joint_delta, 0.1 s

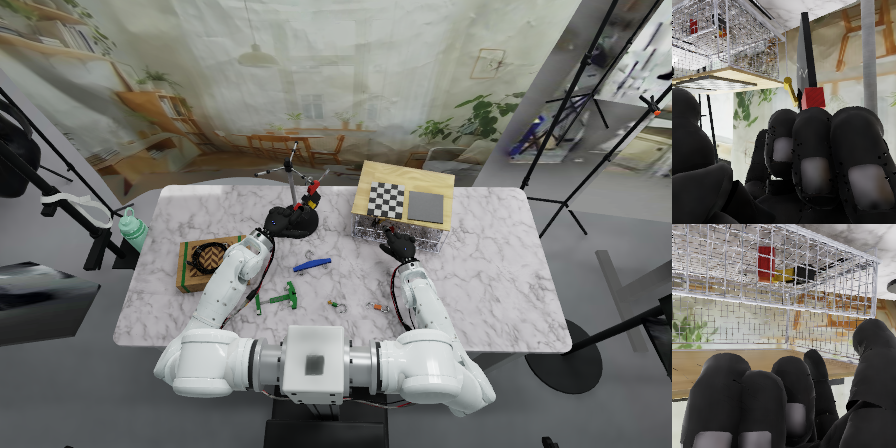R joints -96 -57 73 -91 -63 3 -20, 502 -207 138, 50 67 -55, -85 24 -47, 34, tips -4 -122 195, 16 -155 193, 11 -119 113, 15 -111 103, 21 -115 96. L joints 84 -57 -71 -107 57 -11 -4, 497 83 259, 27 -67 -69, 89 -10 44, 61, tips -51 119 204, -39 187 204, -11 118 119, -7 115 105, 2 117 92. Camera -141 -50 1289, 52 2 -85, 2 -100 -1

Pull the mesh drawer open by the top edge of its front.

R528512491527465513517499 L431494524490524502447495t503502500i502497500
